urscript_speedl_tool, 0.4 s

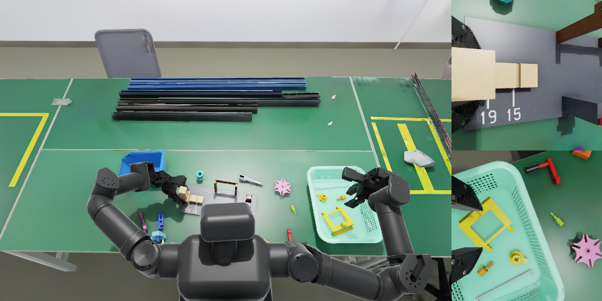R 541 1133 471, -16 98 6, 36 0 93, 51. L -222 1357 570, 48 87 -9, -17 -1 -99, 60. Camera 1384, 0 84 54, 100 1 0

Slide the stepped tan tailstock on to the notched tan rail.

speedl(in_tool([0.000, 0.000, 0.000, 0.00, 0.00, 0.00]), a=5) # right
rq_move(137) # right
speedl(in_tool([0.024, 0.000, 0.013, 0.00, 0.00, 0.00]), a=5) # left
rq_move(210) # left
